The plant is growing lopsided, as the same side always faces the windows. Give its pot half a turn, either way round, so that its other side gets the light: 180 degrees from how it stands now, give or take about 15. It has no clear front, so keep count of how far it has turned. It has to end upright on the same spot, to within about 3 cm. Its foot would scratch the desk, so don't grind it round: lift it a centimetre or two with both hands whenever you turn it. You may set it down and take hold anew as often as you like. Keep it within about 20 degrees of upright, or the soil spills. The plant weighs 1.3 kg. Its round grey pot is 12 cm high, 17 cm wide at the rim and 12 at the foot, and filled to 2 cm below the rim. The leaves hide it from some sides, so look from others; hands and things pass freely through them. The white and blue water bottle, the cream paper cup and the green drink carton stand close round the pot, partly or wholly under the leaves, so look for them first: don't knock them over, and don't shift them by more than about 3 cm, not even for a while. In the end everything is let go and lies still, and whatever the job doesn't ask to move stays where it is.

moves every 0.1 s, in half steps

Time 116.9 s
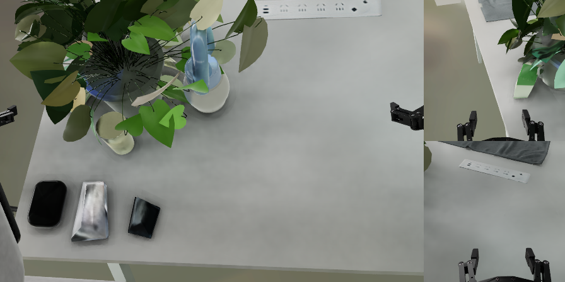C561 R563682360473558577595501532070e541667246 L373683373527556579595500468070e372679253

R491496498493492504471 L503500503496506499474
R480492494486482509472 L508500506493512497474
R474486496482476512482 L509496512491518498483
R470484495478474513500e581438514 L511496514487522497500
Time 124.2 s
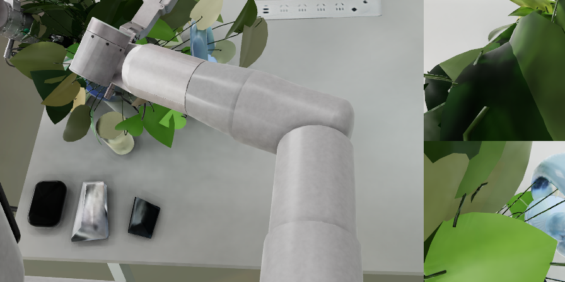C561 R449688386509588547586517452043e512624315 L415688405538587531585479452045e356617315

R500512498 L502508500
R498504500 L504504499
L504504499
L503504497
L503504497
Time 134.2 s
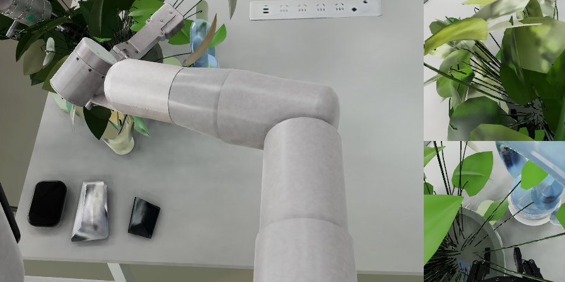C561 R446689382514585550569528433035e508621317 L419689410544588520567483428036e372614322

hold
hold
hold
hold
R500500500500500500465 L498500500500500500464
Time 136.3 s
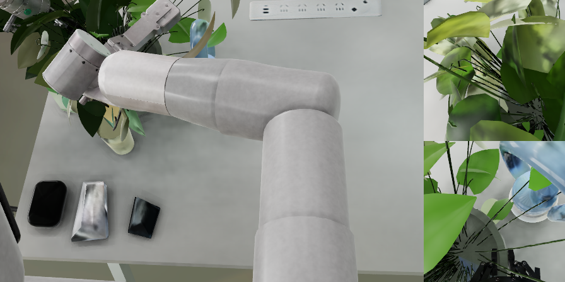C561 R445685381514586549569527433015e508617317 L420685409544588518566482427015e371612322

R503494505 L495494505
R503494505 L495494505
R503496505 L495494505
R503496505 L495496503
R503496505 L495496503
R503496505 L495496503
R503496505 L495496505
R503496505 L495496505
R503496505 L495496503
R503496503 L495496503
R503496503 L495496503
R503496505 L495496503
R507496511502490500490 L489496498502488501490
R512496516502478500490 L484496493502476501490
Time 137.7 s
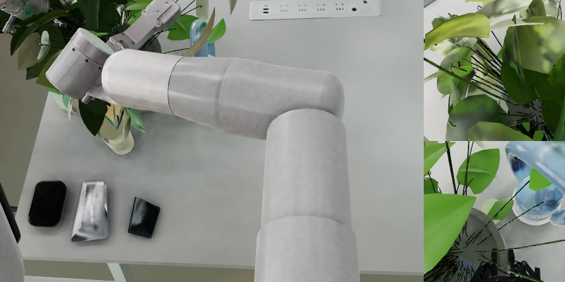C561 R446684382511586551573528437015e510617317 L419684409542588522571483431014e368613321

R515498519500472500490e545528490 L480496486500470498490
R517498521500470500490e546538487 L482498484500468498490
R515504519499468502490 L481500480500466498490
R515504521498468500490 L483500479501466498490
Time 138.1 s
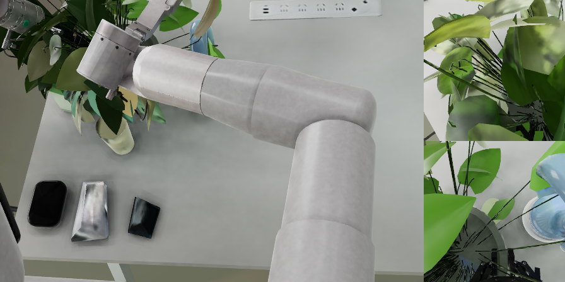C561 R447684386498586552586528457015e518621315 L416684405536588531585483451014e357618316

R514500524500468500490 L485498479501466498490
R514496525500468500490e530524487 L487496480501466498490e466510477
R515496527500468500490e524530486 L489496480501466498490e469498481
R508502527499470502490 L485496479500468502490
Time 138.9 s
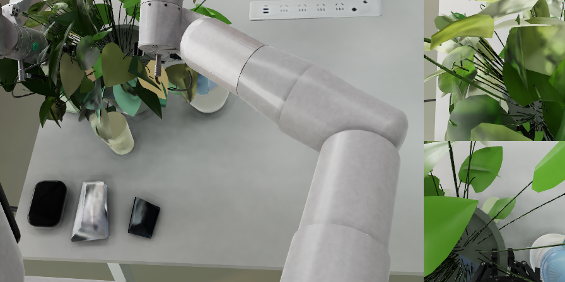C561 R448684394475586545596527502015e525624313 L412684397518588544598482495014e348623309

R506504517499490502490 L495502489500486500490
R507506511 L497508495
R507506511 L496508501e503522495
R508508508 L498512500e503526495
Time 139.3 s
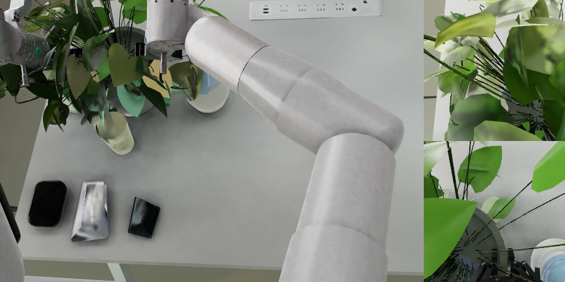C561 R448686395471586542596529507015e524626313 L412686396516588546598482500014e348626308

R510506508e497516495 L500510500
R508506508e497518495 L498510500
R508508508 L496510501
R508506508 L498510500
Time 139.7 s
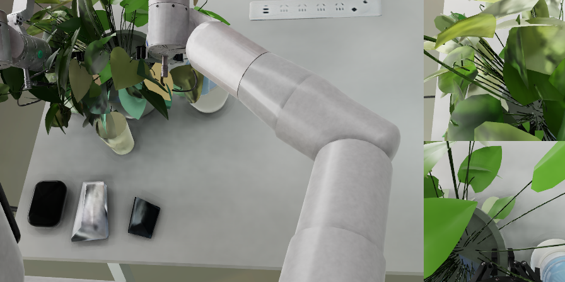C561 R448688395471586542596529507015e524628312 L411688395516588545598482500014e348628308

R509500510 L498504500
R509498510
R509496510
R510496508
R510496508
R510496510
R510496510
R510496508
R510496508
R510496510
R510496510
R510496508
R510496508
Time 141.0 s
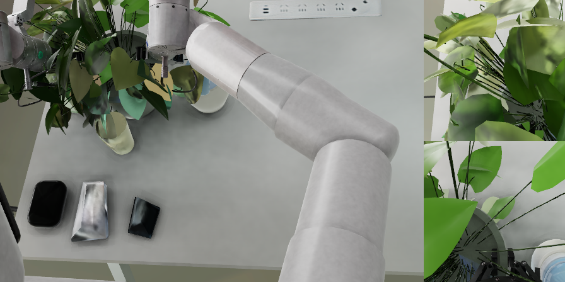C561 R448689395471586542596529507015e523628312 L411688396516588545598482500014e348628308

R510498510503502497522 L498502500500500500523
R510498510503502497522 L500502500500500500523
R507488503500504500517 L500492502500502500518
R494478493499506502500 L509480502500506500500
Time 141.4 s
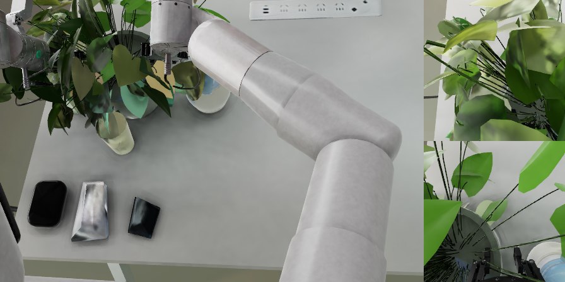C561 R451687397474586544596527504035e524628312 L410687396515588545599483500035e348627308

R491468490500510502500 L508468508500512498500
R490464484500514502500 L509462510500518498500
R486472476500522502500e493518496 L510470518501526498500e508498508
R485482473500528502500e487524495 L511478522501530498500e513498511
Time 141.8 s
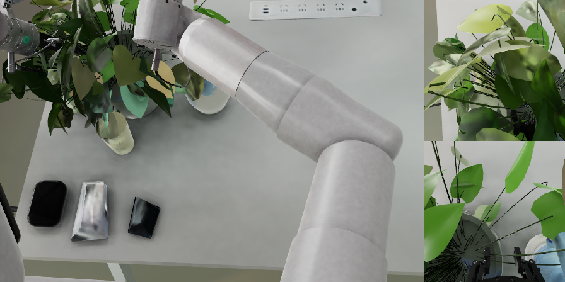C561 R452680395482585549596527488035e524629312 L411681399522588543597484484035e349625309

R481498463499528502500 L513494520497532497500
R483502463499528502500 L513498522500534498500
R480502466499528502500 L515500521500532498500
R476504469500528502500 L519500518498532499500e526464525
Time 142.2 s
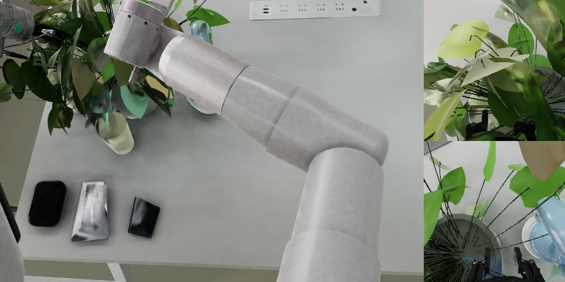C561 R452680390494586551589527464035e521631312 L412680403532587536591482461035e353623312

R472504469500528502500 L521500518498532500500e529450528
R472504467500528500500e480438527 L515498521500532502500
R479492478503528497500 L519498518500534500500
R479488482503528497500 L520500516498534500500
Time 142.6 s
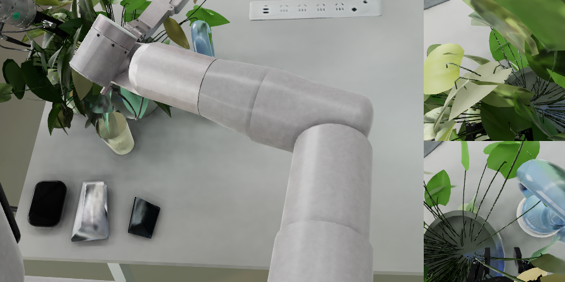C561 R449681384506586550577528443035e516622315 L415680407541587527578482440035e360614317

R478502483501528498500 L521510518499532502500
R476510483503528497500 L521518518500532502500
R479510488501514498500 L514516507500518502500
R484514491500502498500 L507518503499506502500
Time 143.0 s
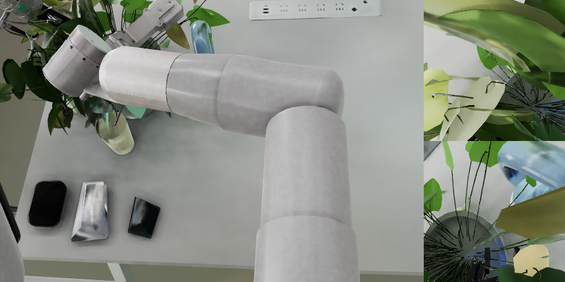C561 R447683382515585550567528431035e509615318 L418682410544588520568483428035e370612322

R490520494 L510520498
R488524493498502499500 L511524495498506500500
R488520494 L509520494
R488516494 L509518494
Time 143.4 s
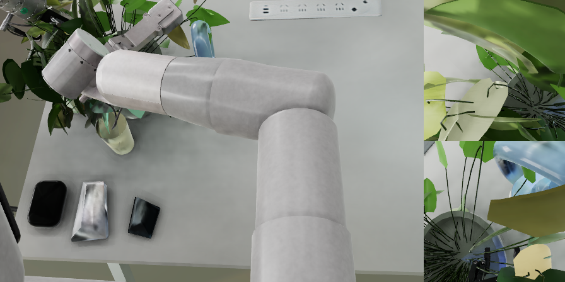C561 R446686382517586549565527430035e507617317 L418685411544588519566483427035e372613323

R490518494 L509518494
R489518496 L509518494
R489518496 L509518494
R489514496e497524495 L509514494
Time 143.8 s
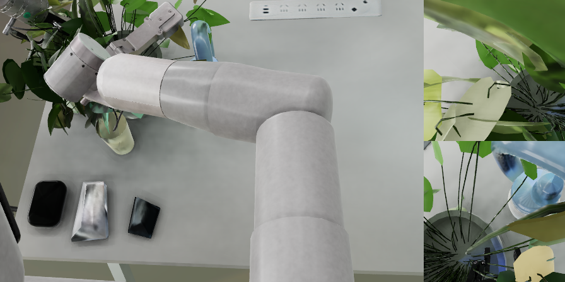C561 R446688382517586549565527430035e506618317 L418688411544588519566483427035e373614323

R491510496e497520497 L511508493
R490510490 L509504496
R490504494 L511504493
R491502496 L511504493
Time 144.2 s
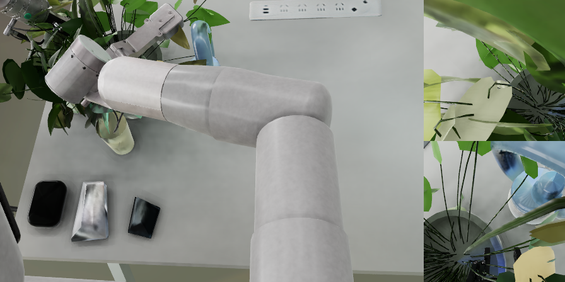C561 R446689382517586549566527430035e506620317 L418688410544588519566483427035e373614323

R491502496 L511504493
R493502496 L507502496
R495502497 L505502497
R496502499
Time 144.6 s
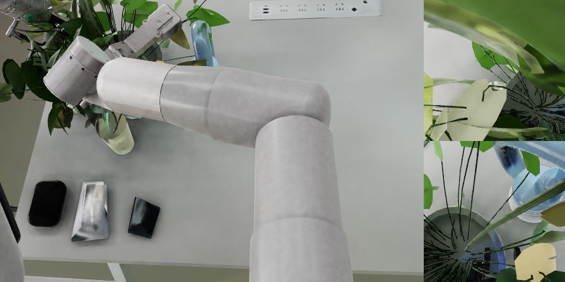C561 R445689381516586549566527430035e506620317 L419689410544588518566483427035e373615323

hold
hold
hold
hold
R501496496500498500464 L500500500500498500465
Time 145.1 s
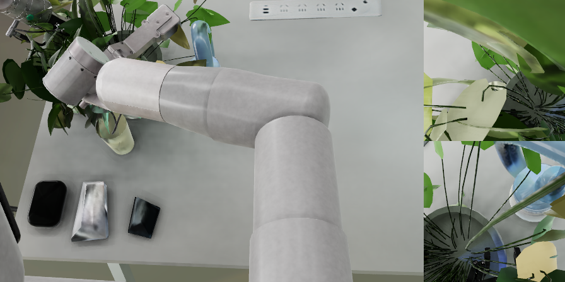C561 R445689381516586549567527430029e506620317 L419689410544588518566482427029e373615323

R501490494500496500464 L498500499500496500465
R501490498502498500477 L496500499500498500477
R502494500502500500487 L494498501502498500487
R500494502500500500487 L493498504502498501487
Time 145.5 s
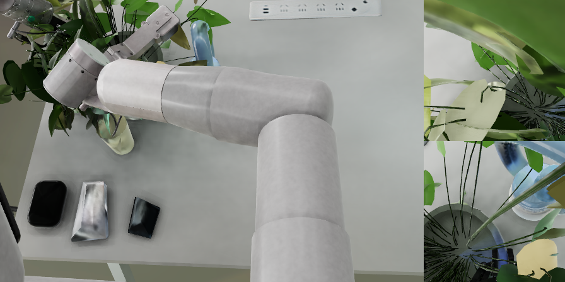C561 R445688380515586549567527431014e506619317 L420689409545587518566482427014e372615322

R500494502500500500487 L493498504500498502487
R500486502 L493492504
R500480500 L495482503
R500474502 L497474505
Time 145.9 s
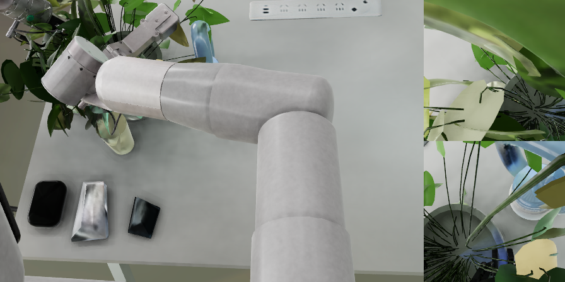C561 R445687380515586549568527431014e507618317 L420688409544588518566481427014e372614322

R501470504 L496470507
R503478503 L497478507
R502488501 L497488505
R500492500 L495492505
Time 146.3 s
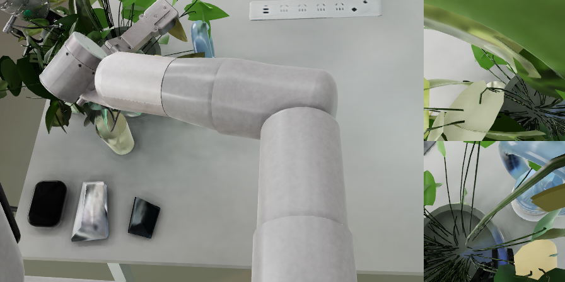C561 R445684380514585550568528432014e507616318 L420686409544588518566482427014e372613322

R500492500 L495494505
R500492502 L495494505
R500494502 L495492505
R500496502 L495494505
R502496500 L497496503
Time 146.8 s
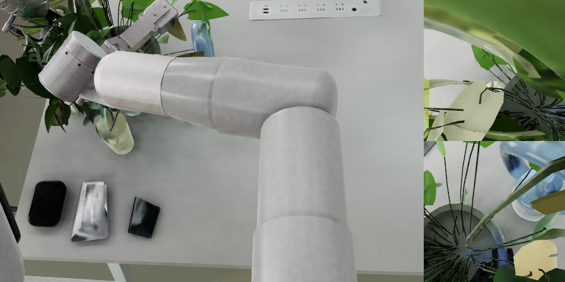C561 R445684381514585550568528432014e507616318 L420685409544588518566482427014e372613322

L497498503
L497498503
L497498503
L497498503
L497498503
L497498503
L497498503
L497498503
L497498503
R506496507500488500490 L489496498502486500490
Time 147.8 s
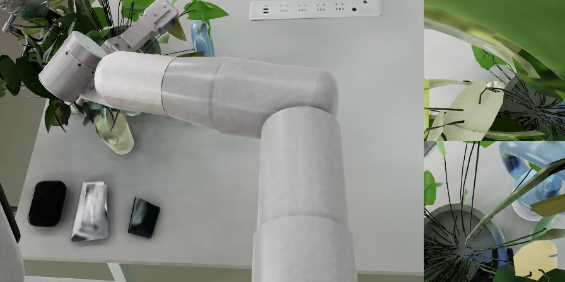C561 R445684381513585550569529433014e509616317 L420685409544588519568482429014e370613322

R511494514500476500490 L484492491502474500490
R516496517500470500490 L480492484500470498490
R519500520500466500490e550538486 L481496480500466498490
R520504522498466500490e547546483 L482500477500464500490
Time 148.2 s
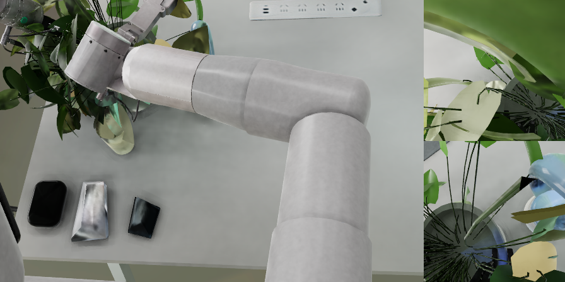C561 R446682385501585553583529453014e517618316 L416684406537588530583483447014e359617317

R516512517496468501490 L483502473500466500490
R517510521498466500490 L488500474501466498490e458526471
R518504525500466500490 L490496476501464498490e463512474
R517502527500466500490e524524488 L492496475502464500490
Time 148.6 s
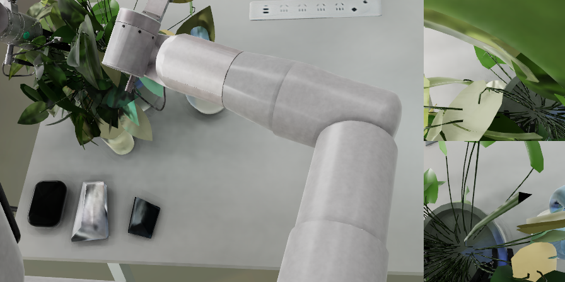C561 R448682389487585551593529476014e524620314 L413684401528588538594483471014e351622311

R515502529500466498490e516530488 L494496475501466498490
R508508527498468500490 L494498473502466500490
R509506529498468500490 L496498472502464500490
R511506528500470500490 L503498477501468498490
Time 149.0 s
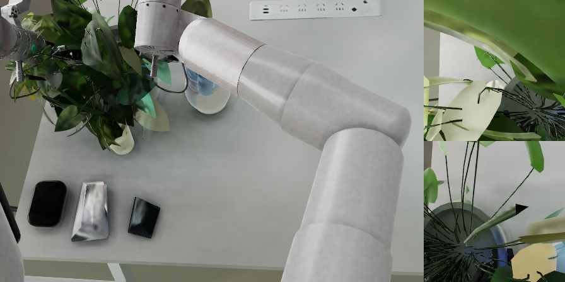C561 R447683394473585545596529501014e526623313 L411685396516588545599483497013e348625308

R510506526501476498490e495514497 L504500481501474498490
R510506516500486498490e493522496 L505500487500486498490
R506514507 L501506494
R509516504 L501510498e501518496
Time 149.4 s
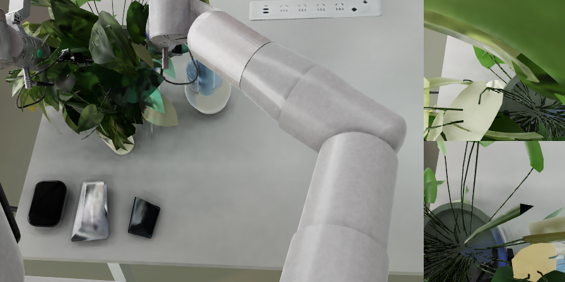C561 R448684396469585542595529511014e525625313 L411686394513588546598483506013e348626308

R509516504 L504512499e503520495
R510510506 L504508499
R510512506 L502508500
R508514506 L502508501
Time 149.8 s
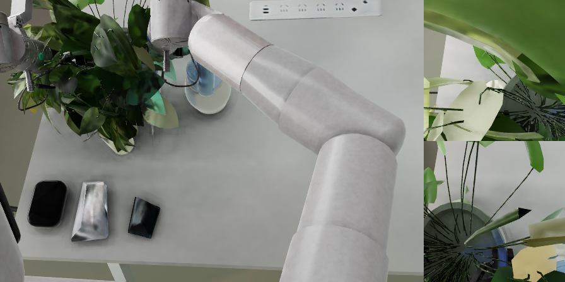C561 R448686396469585542595529511014e524626313 L411687394513588546598483506013e348628307

R510512506e497516495 L502510501
R509508504e499514496 L504506499
R509506504
R509504504
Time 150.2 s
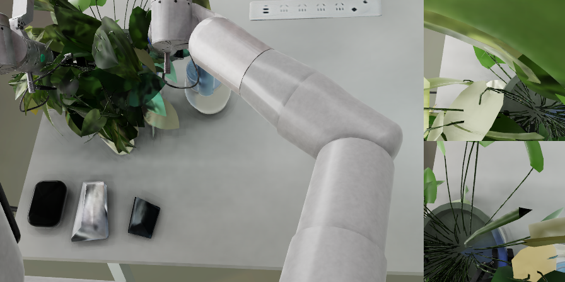C561 R448687396469585542595529511014e524627312 L411688394513588546598483506013e348629307

R509504504
R509502504
R509502504
R510502506
R510502506
R507502504
R507502504
R507502504
R507502504
R507502504
R505502505502502500523 L502500500502500500524
R503504503502502500523 L502500500502500500524
R499494496500504500518 L504490501500504498519
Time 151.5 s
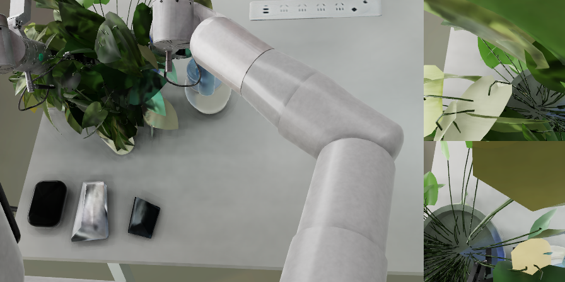C561 R449686397471585544595528509033e524627312 L410688394512588547598483507033e348628307

R493486489498506500500 L510484500498508499505
R492474485498510500500 L509470510500514498500
R494468485500514500500 L510462516501518498500
R491474478500522502500e497520495 L509468522501526498500
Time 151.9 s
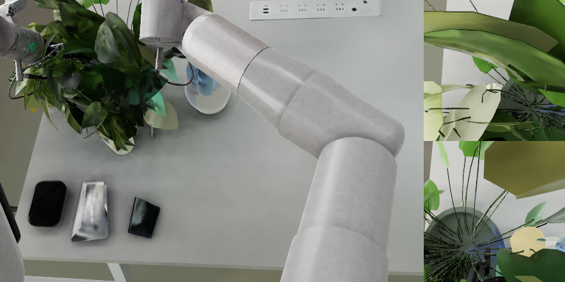C561 R450680396477585547596527498035e525627312 L410682397517588545598483495036e348626308

R491484471499530502500e490526494 L512480526500534498500e513496511
R486500464497530503500 L510490526500534498500e518498514
R488506464499528502500 L516496523500534498500
R486508464499530502500 L515500519500534498500
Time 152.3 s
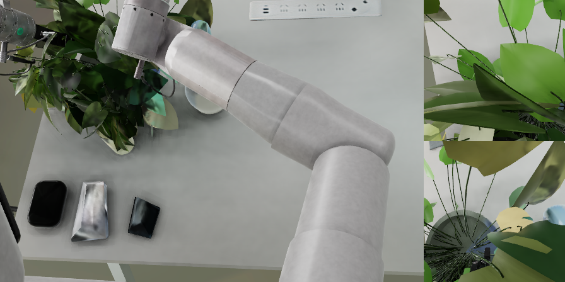C561 R451678391489585551592528474035e523630311 L411680402528588540594483471036e351624311

R482508465499530502500 L519500518498534499500
R474506467500530502500 L521502518498534499500e529458526
R476506469500530500500e482438527 L523500519500534498500e531444530
R482498475501528496500 L515500519500534502500
